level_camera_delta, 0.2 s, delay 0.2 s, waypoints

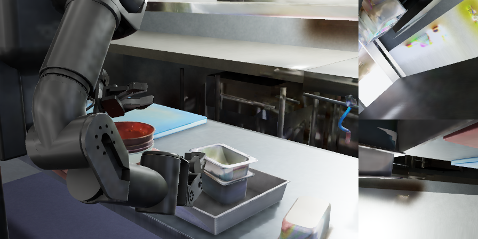R 52 421 1060, 34 -1 94, -10 -100 2, 8. L -93 290 1222, 96 -25 -13, -28 -79 -54, 45. Camera 533, 0 29 96, 100 0 0

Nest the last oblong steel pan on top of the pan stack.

R500490470500500499524 L500500499501500500501
